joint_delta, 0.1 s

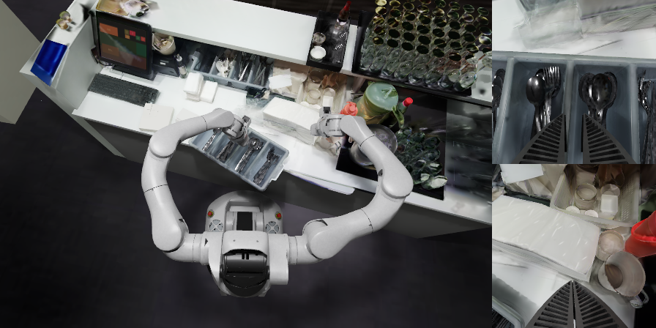R joints 47 -67 -125 -97 134 -46 -38, 608 -349 213, 42 0 -91, -1 -100 -1, 0. L joints -32 24 115 -84 -143 48 40, 567 21 139, 24 -10 -96, -49 -87 -3, 23. Camera -49 8 1393, 37 -1 -93, 2 -100 1

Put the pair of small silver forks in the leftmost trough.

L506446507632481585478501
